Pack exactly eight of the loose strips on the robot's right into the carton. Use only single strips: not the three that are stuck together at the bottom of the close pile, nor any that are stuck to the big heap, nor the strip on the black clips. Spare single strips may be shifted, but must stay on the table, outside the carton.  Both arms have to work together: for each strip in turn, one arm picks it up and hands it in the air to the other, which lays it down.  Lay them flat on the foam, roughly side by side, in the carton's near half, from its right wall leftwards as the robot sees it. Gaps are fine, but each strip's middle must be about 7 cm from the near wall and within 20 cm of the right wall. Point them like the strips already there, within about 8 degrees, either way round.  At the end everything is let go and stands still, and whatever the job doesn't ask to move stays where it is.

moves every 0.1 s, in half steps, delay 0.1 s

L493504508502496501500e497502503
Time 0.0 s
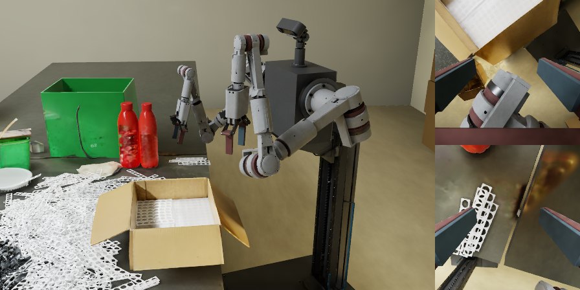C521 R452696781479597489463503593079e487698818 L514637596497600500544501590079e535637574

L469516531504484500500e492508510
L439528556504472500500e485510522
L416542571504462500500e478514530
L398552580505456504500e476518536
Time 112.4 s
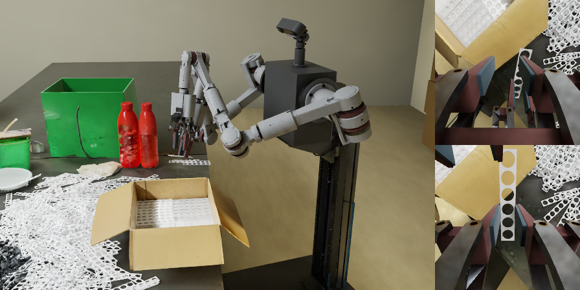C521 R469672680476589462418503558020e490676751 L466661667492598482414502551034e513637629

R512496496499494502500e501500498
hold
hold
hold
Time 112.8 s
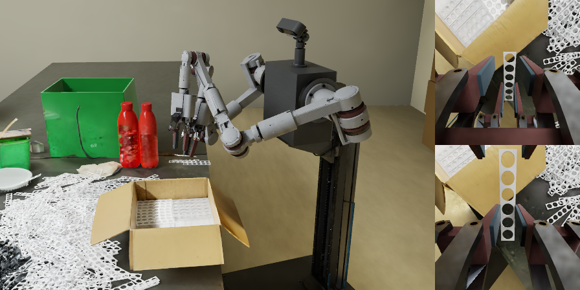C521 R473671679476589461415501552020e490676751 L466661667492598482414502551034e513638629

hold
L496512499
L495524496500502500500
L495526496
L495526496499502502500
Re486494510 L495522496
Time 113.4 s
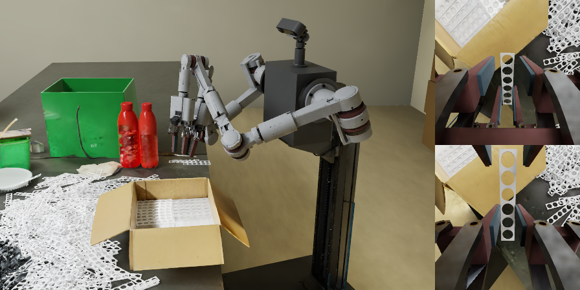C521 R473671679476589461415501552020e490676751 L465664667491598482415502552034e513639628

Re484494509 L497516497
L499508497500500500483
L501502498500500500483
L500500500500500500490
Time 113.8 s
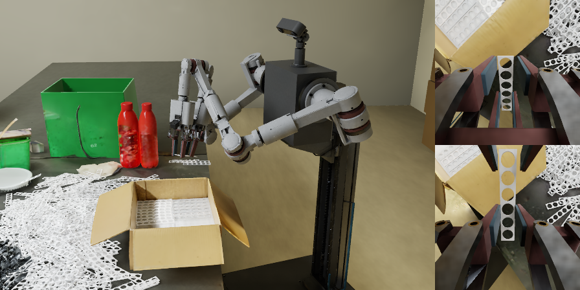C521 R473671679476589461415501552020e489676752 L465667667490598481415501552024e514641627

hold
hold
hold
R501498503500498500514
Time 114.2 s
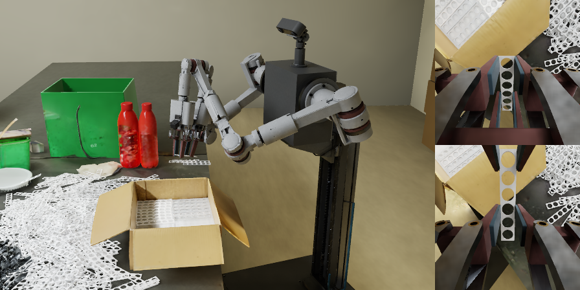C521 R473671679477589461415501553020e489676752 L465667666490598481415502553020e514641627

R502498505500498500512
R504494508500500500507
R505490508
R505490508 L500498500
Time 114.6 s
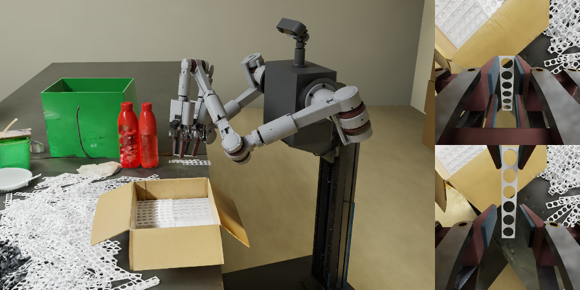C521 R474670680477589461414500551031e488675752 L465667667490598482415501553020e514641627

R505492508
R504492508
R504494508e487492506
R504494506e487492506
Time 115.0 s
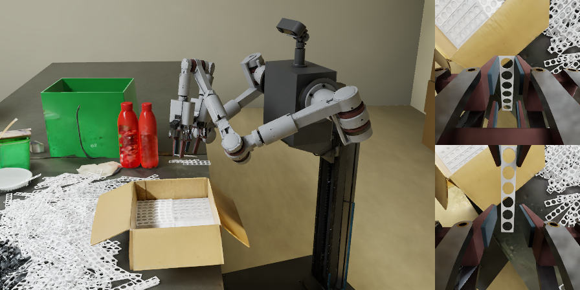C521 R475669682477589461414501551031e488675752 L465667667490598482415501553020e514641627

R502494507 L500498500
R502494505
R503496503
R503496503
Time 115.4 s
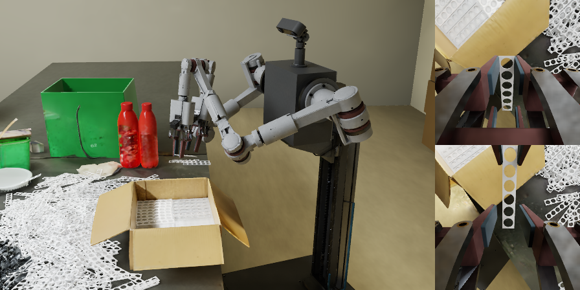C521 R475668683477589461414500551031e486674752 L465667667490598482415501553020e514641627

hold
R500488500 L500490500
R500478500 L500480500
R500484500 L500488500
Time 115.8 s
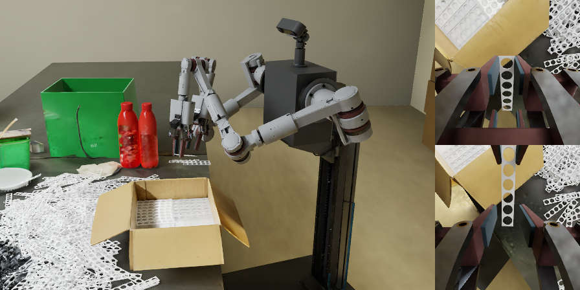C521 R476666684477589461414500551031e486673752 L465666666490598481415501552020e513641627

R500496500
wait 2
L499500497e501500496
L498502489501504498500e501502492
L496506477500510496500e502504484
